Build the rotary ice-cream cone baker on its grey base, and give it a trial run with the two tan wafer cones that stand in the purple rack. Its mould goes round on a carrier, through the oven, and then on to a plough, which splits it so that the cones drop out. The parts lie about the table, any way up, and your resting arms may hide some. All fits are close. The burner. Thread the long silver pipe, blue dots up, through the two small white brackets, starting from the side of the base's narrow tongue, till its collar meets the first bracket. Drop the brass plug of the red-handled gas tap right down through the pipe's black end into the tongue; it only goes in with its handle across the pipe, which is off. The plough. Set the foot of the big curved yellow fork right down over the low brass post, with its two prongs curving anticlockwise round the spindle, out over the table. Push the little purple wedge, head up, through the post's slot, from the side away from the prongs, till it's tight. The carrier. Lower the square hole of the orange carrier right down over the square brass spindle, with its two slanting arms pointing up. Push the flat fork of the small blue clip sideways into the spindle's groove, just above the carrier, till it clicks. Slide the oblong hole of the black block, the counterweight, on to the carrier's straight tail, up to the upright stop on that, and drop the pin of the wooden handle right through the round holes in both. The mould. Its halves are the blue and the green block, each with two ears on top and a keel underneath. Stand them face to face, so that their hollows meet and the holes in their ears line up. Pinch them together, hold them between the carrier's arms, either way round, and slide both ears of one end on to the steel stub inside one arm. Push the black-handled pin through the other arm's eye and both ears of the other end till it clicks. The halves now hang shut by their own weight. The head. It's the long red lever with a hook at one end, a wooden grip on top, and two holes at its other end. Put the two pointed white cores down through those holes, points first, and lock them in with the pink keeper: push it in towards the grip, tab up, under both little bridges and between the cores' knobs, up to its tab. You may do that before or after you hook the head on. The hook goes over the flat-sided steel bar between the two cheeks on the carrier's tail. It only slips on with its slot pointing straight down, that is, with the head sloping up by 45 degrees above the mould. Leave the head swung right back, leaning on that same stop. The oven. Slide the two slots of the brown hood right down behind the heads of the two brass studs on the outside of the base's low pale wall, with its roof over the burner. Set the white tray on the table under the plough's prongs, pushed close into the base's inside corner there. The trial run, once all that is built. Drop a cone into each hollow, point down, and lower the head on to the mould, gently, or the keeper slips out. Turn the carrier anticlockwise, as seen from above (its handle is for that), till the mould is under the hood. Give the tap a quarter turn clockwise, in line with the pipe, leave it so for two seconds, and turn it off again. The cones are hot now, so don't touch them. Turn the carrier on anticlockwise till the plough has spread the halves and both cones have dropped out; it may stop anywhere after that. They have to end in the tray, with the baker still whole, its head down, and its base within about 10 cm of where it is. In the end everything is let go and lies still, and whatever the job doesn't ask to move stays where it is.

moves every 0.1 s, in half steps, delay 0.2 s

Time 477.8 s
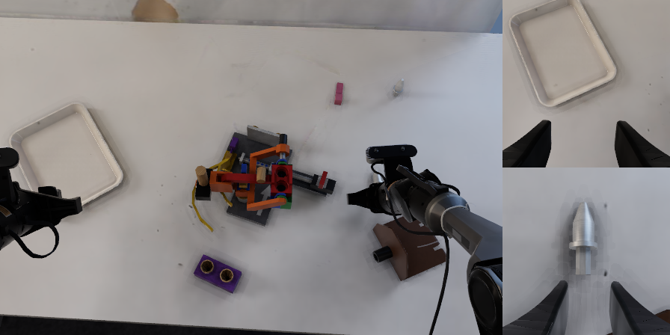C564 R560712336506593535600493502029 L416658315492583555599502512047

R493508518 L496488502508502504500
R493508516 L496488502506502504500
R495506516 L494488502506502506500
R495504514 L494488502508502506500
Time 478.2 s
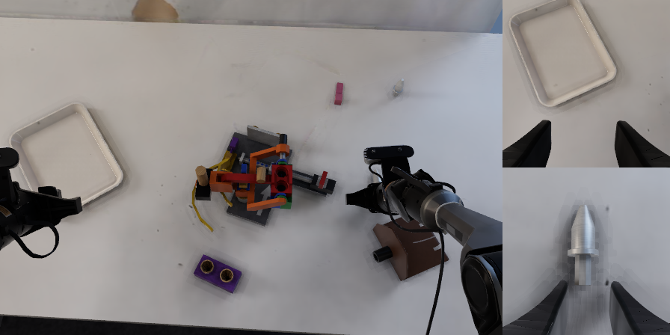C564 R560715337507593535600492502029 L416658315492583555599502512047

R495500514 L494488502508502506500
R493496512 L494488502506502504500
R493494510 L494488502506502504500
R494494508 L494488502506502506500
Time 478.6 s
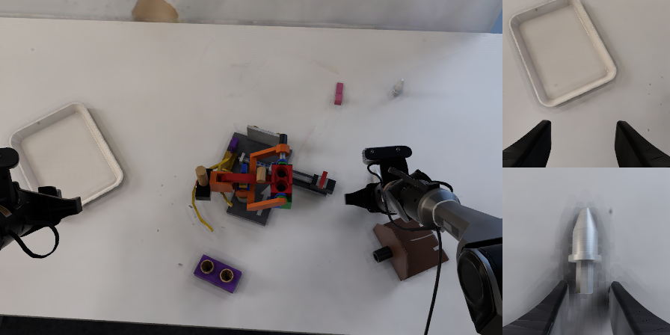C564 R560716338506593536600492502029 L416658315492583555599502512047

R494494508 L496488502508500504500
R494496508 L496488502508500504500
R494496508 L496488502508500504500
R494494508 L496488502506502504500
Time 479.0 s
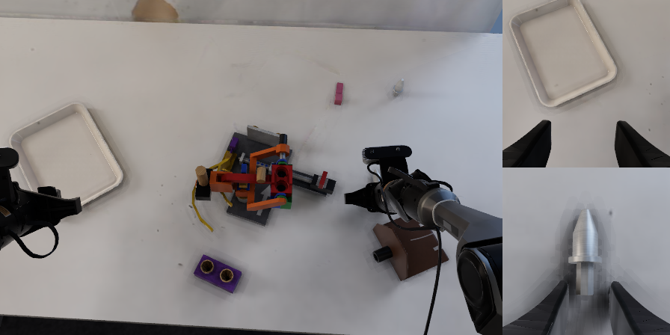C564 R560716338506593536600492502029 L416658315492583555599502512047

R494494508 L496488502506502504500
R494494508 L496488502506502506500
R494494508 L496488502508502506500
R494494508 L496488502506502506500
R496496506 L494488502506502504500
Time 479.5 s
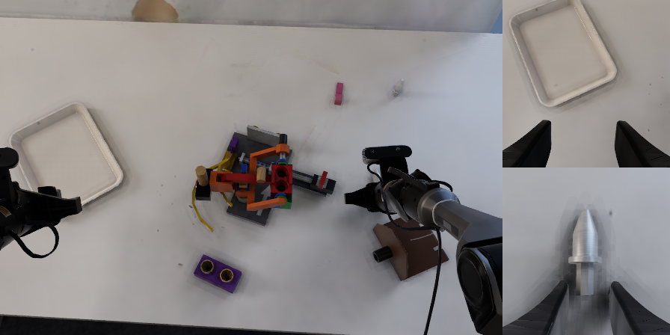C564 R560716338506593536600492502029 L416658315492583555599502512047

L494488502508502504500
L494488502508502504500
L496488502506502504500
R500500500500500498472 L498488502506500504500
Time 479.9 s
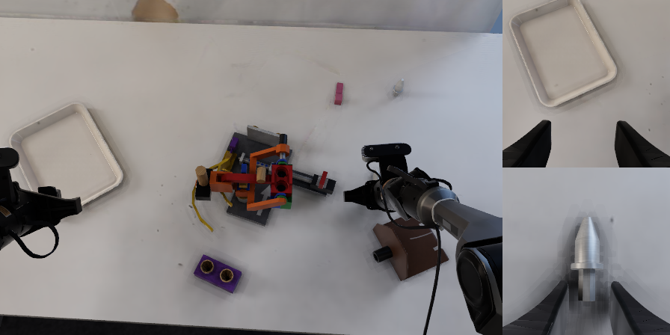C564 R560715339506593537600492502029 L416658315492583555599502512047

R500500498500500498472 L498488502508500504500
R500500498498500500486 L496488502508500504500
R500500498498500500490 L494488502506502504500
R502500498498500500490 L494488502506502506500
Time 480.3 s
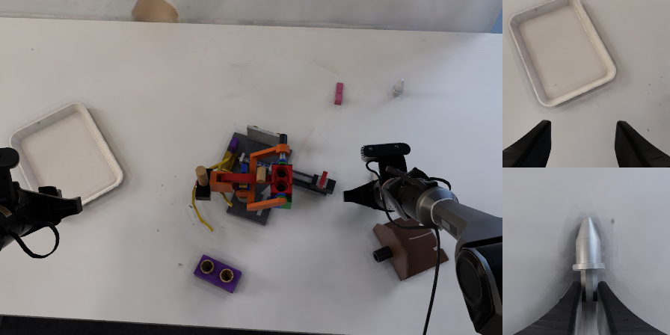C564 R559715339507593537600492502010 L416658315492583555599502512047

R502500498498502500490 L494488502506502506500
R502476498 L494488502506502506500
R502454496 L494488502508502504500
R502446496 L494488502508502504500
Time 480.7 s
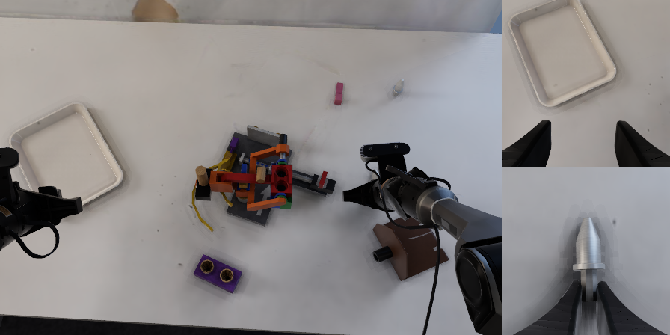C564 R559715339507593537600492503010 L416658315492583555599502512047

R502446498 L494488502506502506500
R500464498 L496488502506502504500
R500478498 L496488502508500504500
R500486498 L496488502508502504500
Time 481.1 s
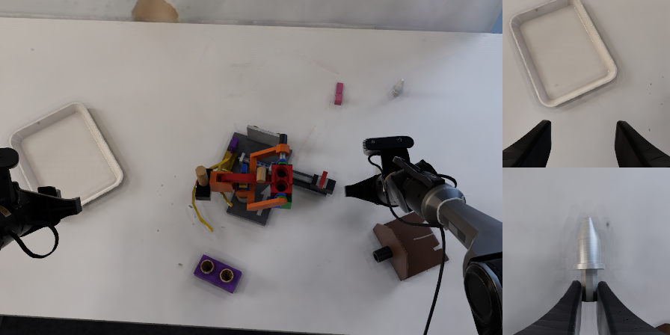C564 R559708339507593536600492502010 L416658315492583555599502512047

R500488500 L496488502506500504500
R500488500 L496488502506502506500
R500488502 L496488502508502504500
R500488502 L496488502508502504500
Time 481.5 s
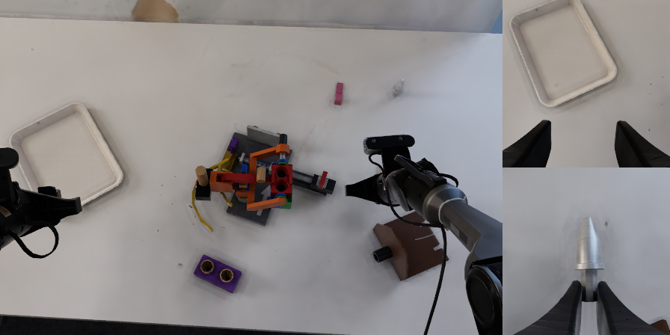C564 R559708339507593535600492502010 L416658315492583555599502512047

R500488502 L494488502506502504500
R500490500 L494488502506502504500
R500490500 L496488502508502504500
R500490500 L496488502508502504500
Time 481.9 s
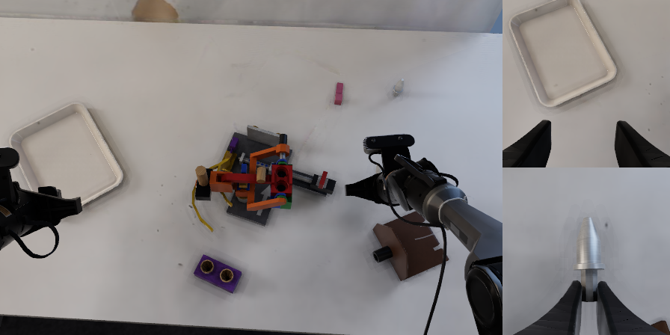C564 R559708339507593536600492503010 L416658315492583555599502512047

R500492500 L498488502506500504500
R500492500 L498488502506500504500
R500492500 L496488502508500504500
R500492500 L494488502508502504500
R500492500 L494488502506502506500
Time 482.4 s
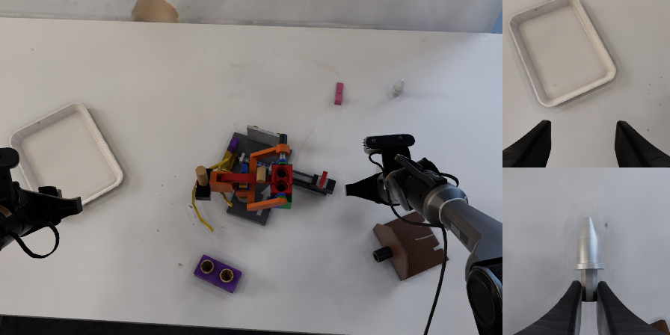C564 R559708339507593536600492503010 L416658315492583555599502512047

R500494500 L494488502506502506500
L494488502508500504500
L496488502508502504500
L494488502506502504500
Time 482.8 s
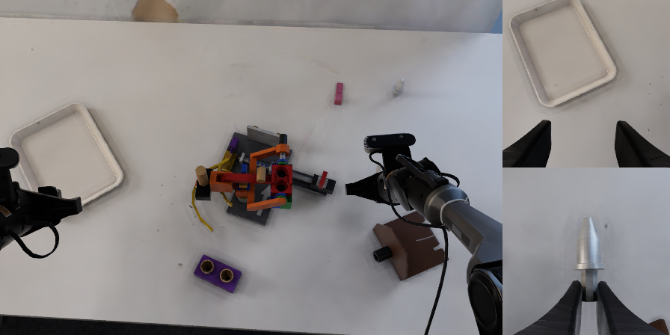C564 R559707339507593536600492502010 L416658315492583555599502512047

L494488502506502506500
R496494502502506504491 L496488502508502504500
R494488504502512508491 L496488502508500504500
R486480509503522516491 L494488502506500504500
R483472511503530522491 L496488502506500504500
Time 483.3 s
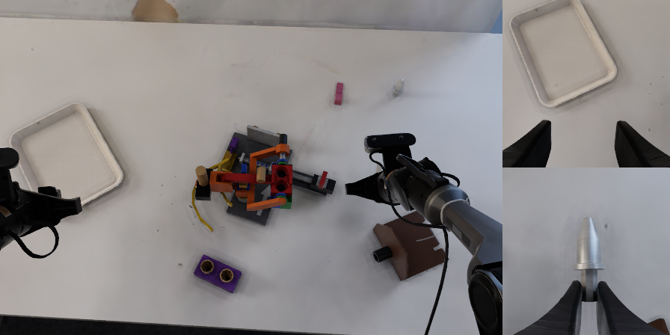C564 R559706339506593537600493501010 L416658315492583555599502512047

R478472509501536526491 L496488502508502504500
R476474507499538528491 L496488502508502504500
R476482501496538530491 L496488502506502506500
R474488497494538530491 L496488502506502506500
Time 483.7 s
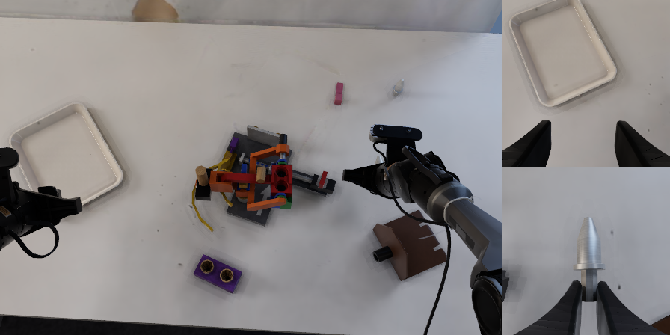C564 R555701341501593537598506483010 L416658315492583555599502512047

R474492493492538530491 L494488502506502504500
R476494491490540531491 L494488502508502504500
R474494491488538531491 L494488502508502506500
R472494491488538531491 L496488502506502504500
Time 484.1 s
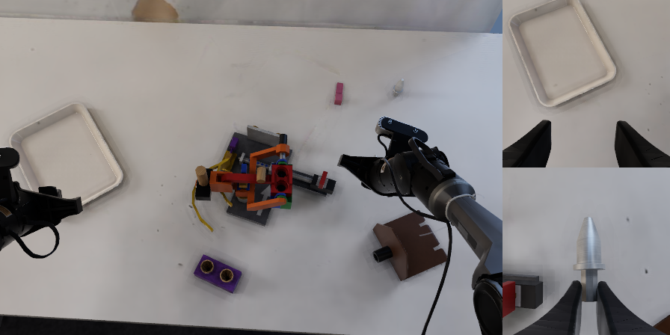C564 R551700340493594534591520463010 L416658315492583555599502512047

R470492492488536531491 L496488502508500504500
R470492492488536531491 L496488502508500504500
R468488494486536531491 L496488502506500504500
R466486496486536533491 L496488502506502504500
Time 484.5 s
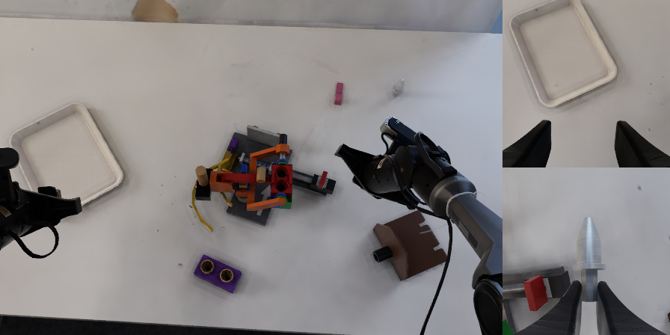C564 R545698339483594530577531444010 L416658315492583555599502512047

R466484496484536533491 L496488502508502504500
R464484496484534533491 L496488502508502506500
R464482496484534533491 L494488502506502506500
R462482496484532533491 L494488502506502506500
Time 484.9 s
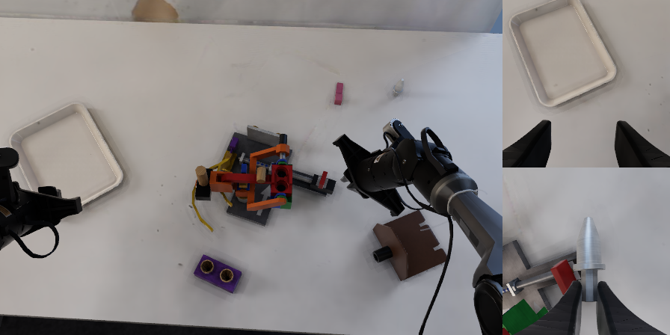C564 R539696338472592527559538429010 L416658315492583555599502512047

R462478498482532533491 L494488502508502504500
R460474500482532535491 L494488502508502504500
R460472502482532535491 L494488502506502506500
R460470500480530535491 L496488502506502504500
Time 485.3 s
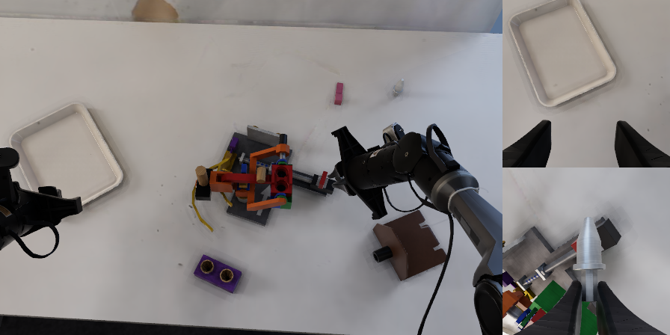C564 R532692338460588525538540417010 L416658315492583555599502512047

R460468502480530535491 L496488502508500504500
R460466502480528537491 L496488502508502504500
R460462504480528537491 L496488502506502504500
R460460504478526537491 L496488502506502506500
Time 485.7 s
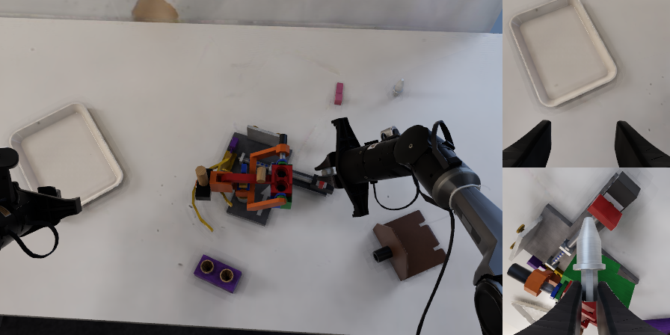C564 R525686339448582524516537409010 L416658315492583555599502512047

R460456506478526537491 L496488502508500504500
R460454506478524539491 L496488502508502504500
R462456506476524539491 L496488502506502504500
R464456506476522539491 L494488502506502506500
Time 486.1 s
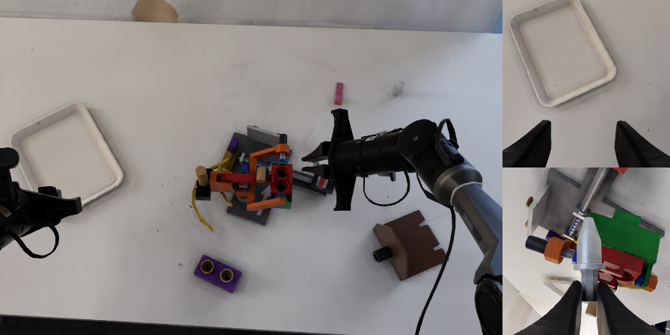C564 R518679340435572524496529404010 L416658315492583555599502512047

R466462506474520537491 L494488502508502506500
R468466504472520538491 L494488502506500504500
R470474504468518538491 L494488502506502504500
R472482503466518536491 L494488502506502506500
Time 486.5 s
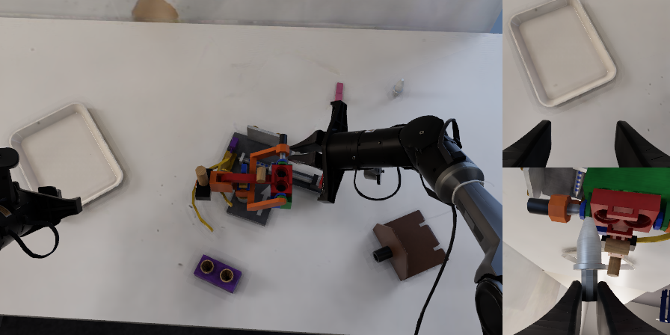C564 R512671340424560525481516403010 L416658315492583555599502512047

R482506505473514527491 L496488502506502506500
R490524505481510517491 L496488502508500504500
R496536502486504509491 L496488502508500504500
R500534498490502505491 L494488502506502504500
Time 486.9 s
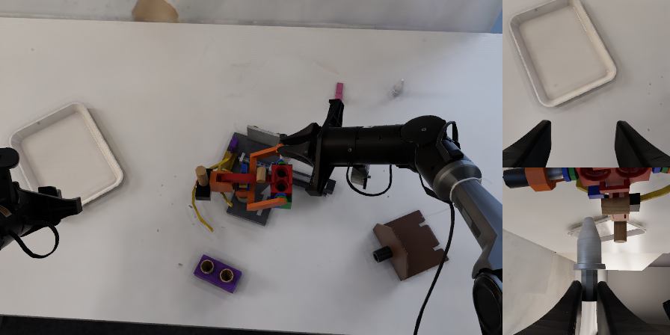C564 R508669341417551525471501404010 L416658315492583555599502512047

R502532498492502502491 L494488502506502506500
R502532496492502502491 L494488502506502506500
R502534498492502500491 L494488502506502506500
R504532498492502500491 L494488502508502504500
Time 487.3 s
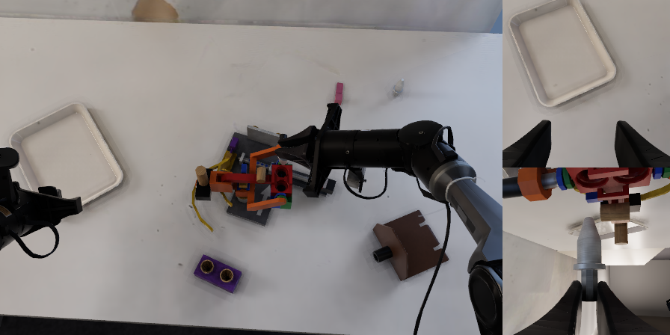C564 R507671341417550524471499404010 L416658315492583555599502512047

R504532500494502500491 L494488502508502504500
R504532500494502500491 L494488502506502506500
R504530500494502500491 L496488502506502504500
R504524500492502500491 L496488502508500504500
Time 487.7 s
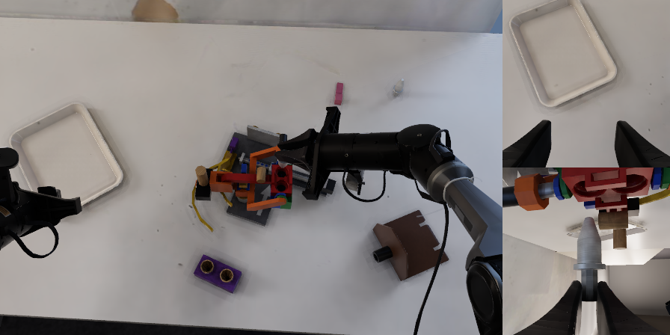C564 R507673341416549524472498404010 L416658315492583555599502512047

R504522500492502500491 L496488502508500504500
R504520500492504500491 L496488502506500504500
R504518500494504500491 L496488502506502504500
R504518500494502500491 L496488502508502504500
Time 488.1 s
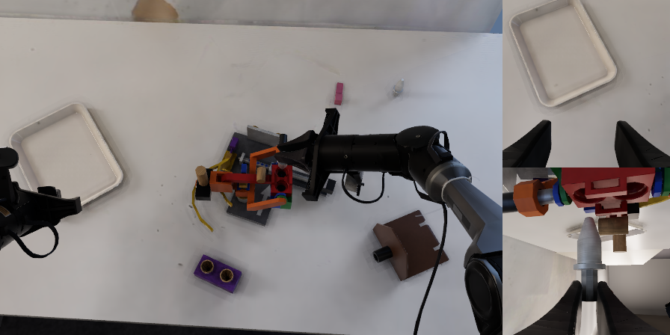C564 R507674341416549524472498404010 L416658315492583555599502512047

R504518500494502498491 L496488502506502506500
R504518500494502498491 L496488502506502506500
R504518500494502500491 L494488502506502506500
R504518500494502498491 L494488502506502504500
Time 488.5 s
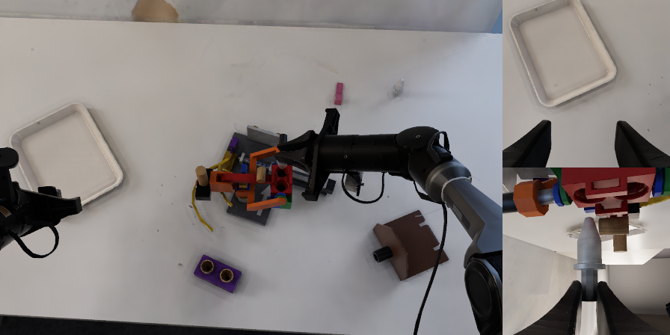C564 R507674341416549524471498404010 L416658315492583555599502512047

R504518500494502498491 L494488502508502504500
R504518500494502500491 L494488502506502506500
R504518500494502498491 L496488502506502504500
R504518500494502498491 L496488502508500504500
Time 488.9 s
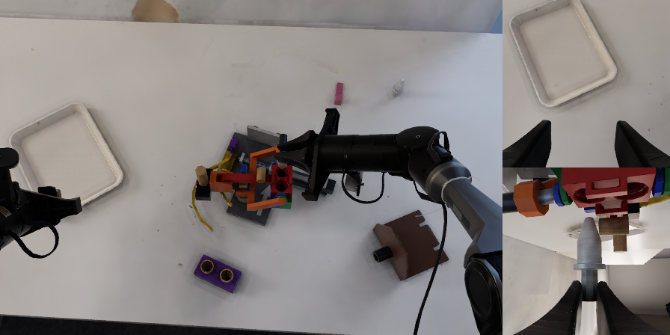C564 R507674341416549524472498404010 L416658315492583555599502512047

R504518500494502500491 L496488502508500504500
R504518500494502498491 L496488502506500504500
R504518500494502498491 L496488502506502504500
R504518500492502500491 L496488502506502504500
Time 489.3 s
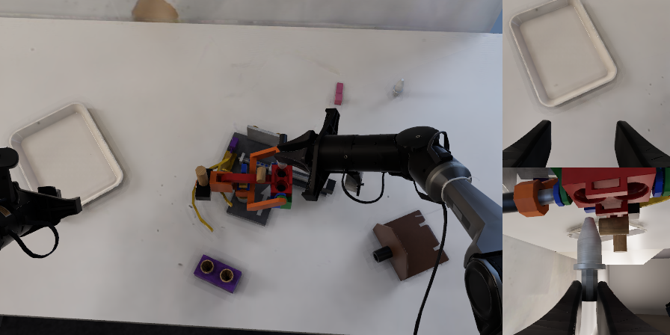C564 R507674341416549524472498404010 L416658315492583555599502512047

R504518500494502500491 L496488502506502506500
R504518500494502498491 L494488502506502506500
R504518498494502498491 L494488502506502506500
R504518500492502500491 L494488502508502506500
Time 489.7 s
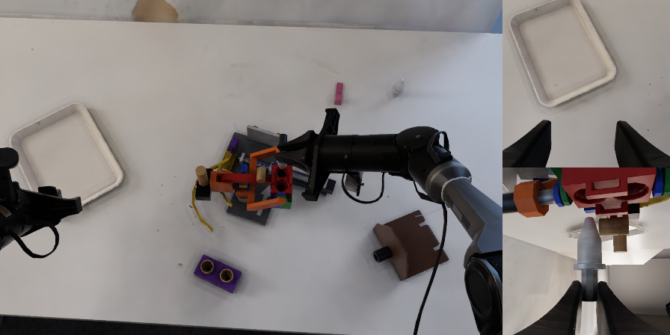C564 R507674341416549524472498404010 L416658315492583555599502512047

R504518500494502500491 L494488502508502506500
R504518500494502498491 L494488502506502506500
R504518500494502498491 L494488502506502506500
R504516500494502500491 L494488502506502506500
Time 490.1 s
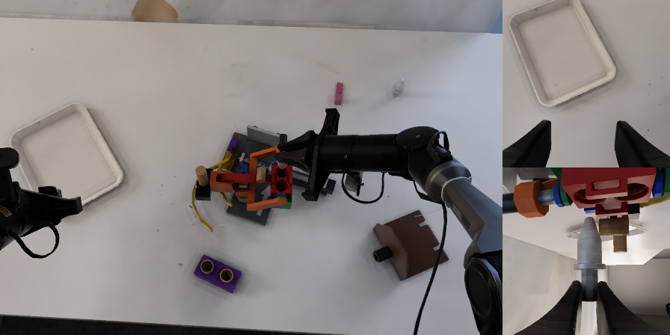C564 R507674341416549524472498404010 L416658315492583555599502512047

R504516498494502500491 L494488502508502504500
R504518498494502500491 L494488502508502504500
R504518500494502500491 L496490502506502504500
R504518500492502500491 L498490502506500504500
R504518498492504500491 L498492502506500502500
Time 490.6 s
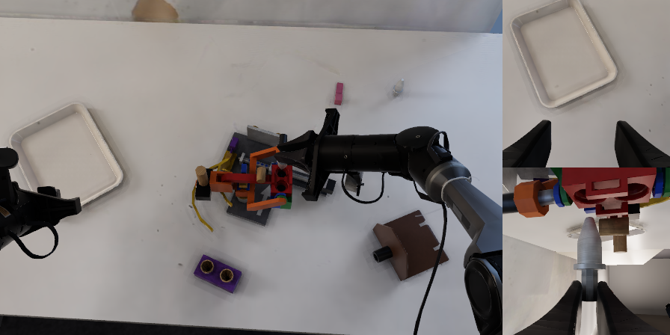C564 R507674341416549524472499404010 L416658315491583556599503512047

R504518498492504500491 L498492502506500502500
R504518498492502500491 L496492502506502504500
R504516500494502500491 L496492502506500504500
R504516500494502500491 L496492502506500504500
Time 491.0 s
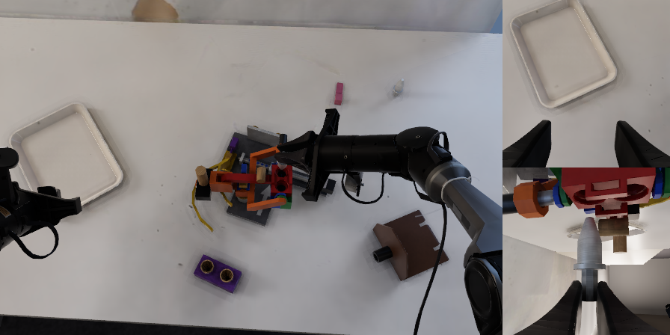C564 R507675341416549524472498404010 L416658315491582556599502512047

R504516500494502500491 L496492502
R504516500494502500491 L496492502
R504516500494502500491 L498492502
R504516500494502500491 L498492502
R504516500494502500491 L498492502
R504514500494502500491 L496492502
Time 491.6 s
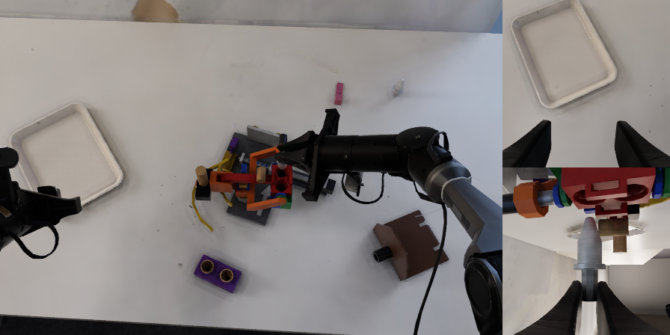C564 R507675341416549524472498404010 L416658315491582556599503512047

R504510498 L496492502
R502506498 L496492502
R500504498 L496492502
L496492502
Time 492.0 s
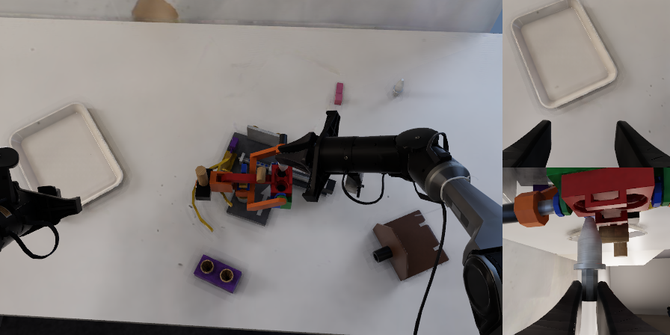C564 R508676341416550524471497404010 L416658315491582556599503512047

L496494500
L498496500
L498496500
L496496500
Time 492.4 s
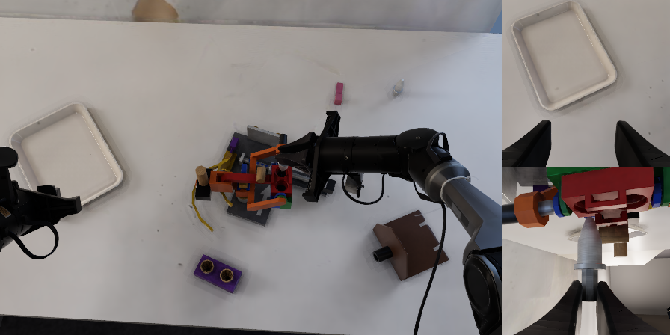C564 R508676341416550523471496404010 L416657316491582557599503512047

L498496500
L498496500
L498496500
L498496500
L498496500
L498496500
L498496500
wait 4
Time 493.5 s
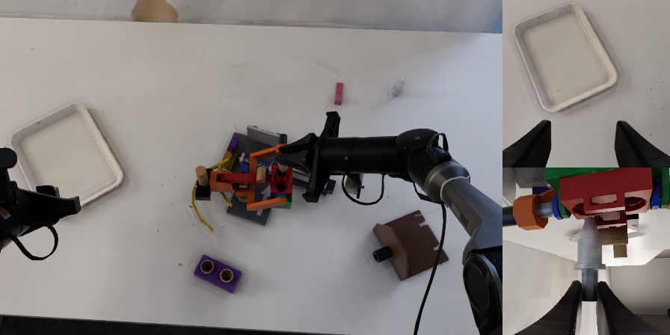C564 R508677341416550523471496404010 L416657316490581558599503512047

R500504500
R500508500
R498510500502500498491
R498510500
R498510502
R498512502
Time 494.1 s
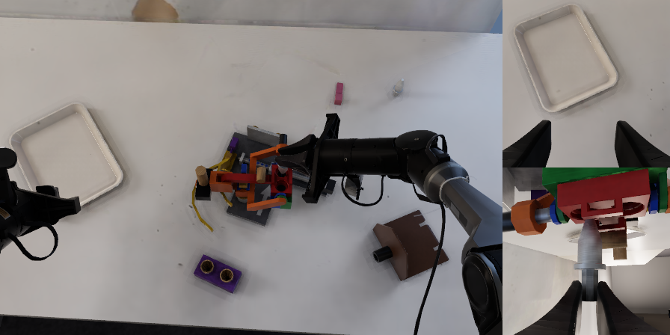C564 R508678341416550523470495405010 L416657316490581558599503512047

R498514502
R498514502
R500512502
R500512502
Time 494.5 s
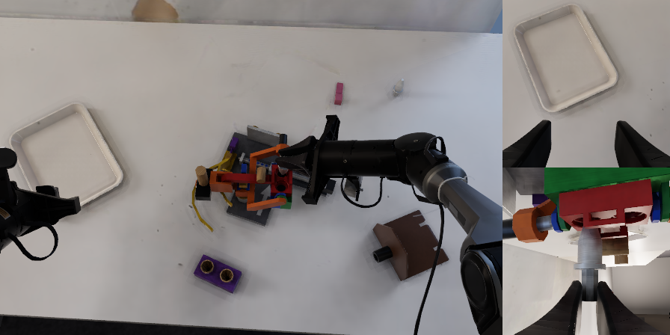C564 R508680341417550524470495405010 L416657316490581558599503512047

R500512502
R498512502
R498514502
R498514502
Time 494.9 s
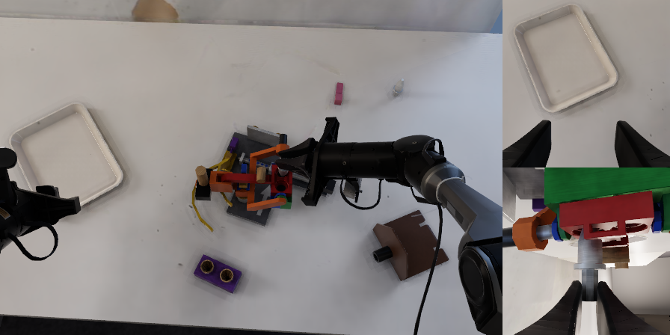C564 R508681341417550524470495405010 L416657316490581558599503512047

R500514500
R500512500
R498508500
R498506500
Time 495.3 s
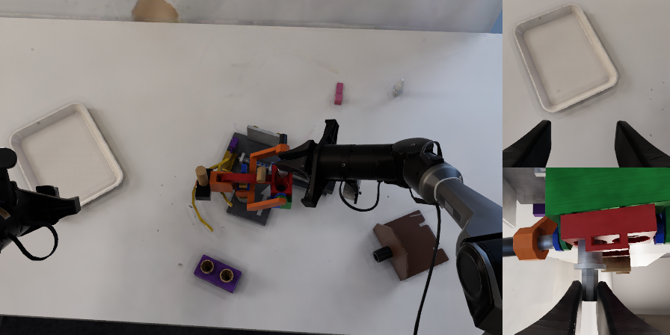C564 R508683341417550524470495405010 L416657316490581558599503512047

R500506500
R500504500
R500504500
R498504500
R498504500
R500504500
R500504500
R498504500
R498504500
R500504500
R500504500
R498510500
R498516500
R498516500
R498518500
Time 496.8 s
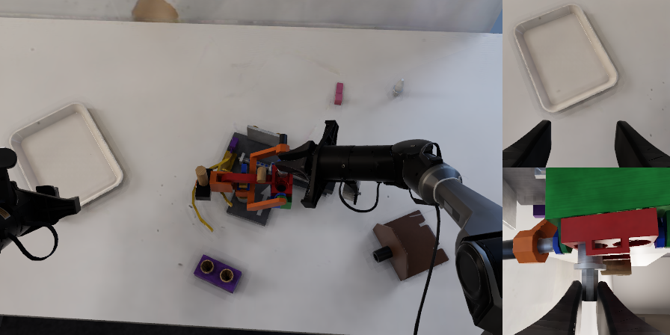C564 R508684341416549524470495405010 L416657316490581558599503512047

R498520500
R498516500
R498510500
R498506500
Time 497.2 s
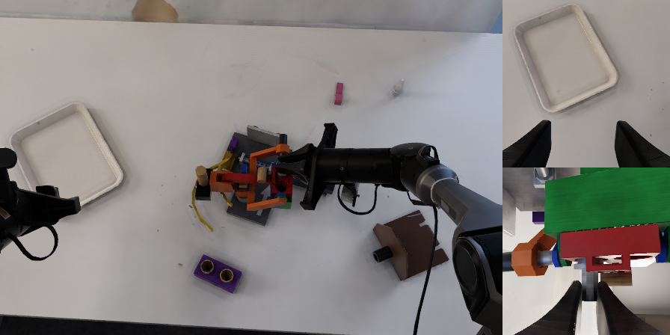C564 R508686341417550524470495405010 L416657316490581558599503512047

R498504500
hold
hold
hold
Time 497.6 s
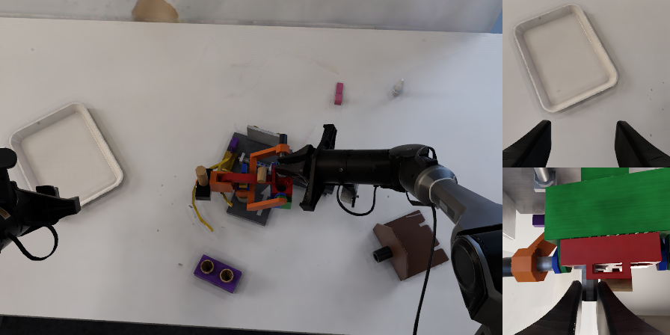C564 R508687341417550524470496405010 L416657316490581558599503512047

hold
hold
hold
hold
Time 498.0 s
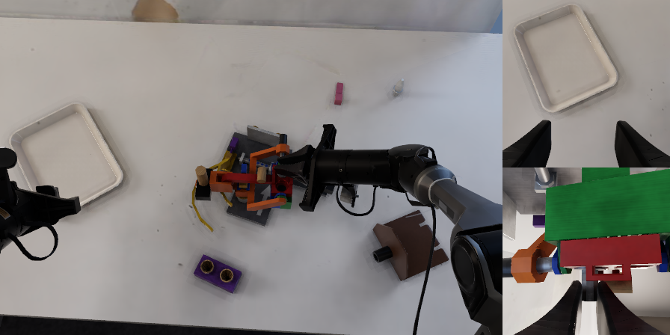C564 R507687341417550524470496405010 L416657316490581558599503512047

R500500500500500500514
R500500500500500500507
hold
hold
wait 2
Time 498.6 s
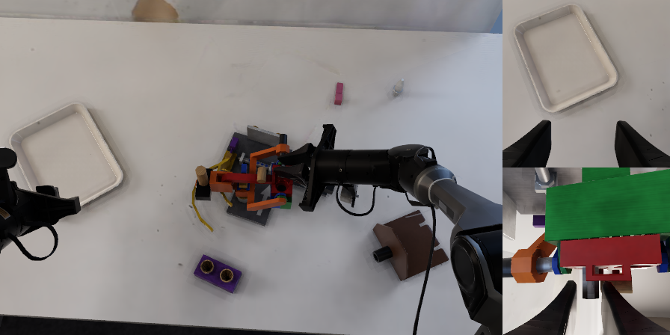C564 R507687341417550524470496405017 L416657316490581558599503512047

hold
R520488493
R539478488
R552474491508494494500
R558472497517488487500
R546486508525482481500
